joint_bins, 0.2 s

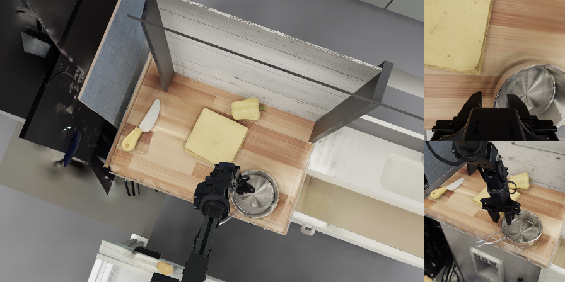R joints 3 14 34 -12 40 6, 278 -7 32, 2 -15 -99, 11 -98 15, 31. Camera 231 23 1005, 12 4 -99, 35 -94 0

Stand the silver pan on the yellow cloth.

128 128 128 128 128 128 136
